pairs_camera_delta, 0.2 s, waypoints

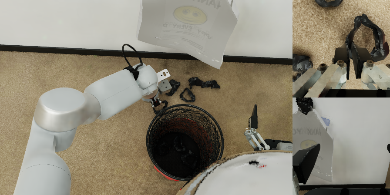R 305 24 706, 10 -95 29, 99 9 -5, 98. L 40 20 1216, 18 26 95, 46 83 -32, 10. Camera 1180, 0 -34 -94

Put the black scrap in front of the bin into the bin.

L: position x=+10 y=-24 z=-51 rotation rx=-1.2 ry=+3.0 rz=-1.6 grip=-10
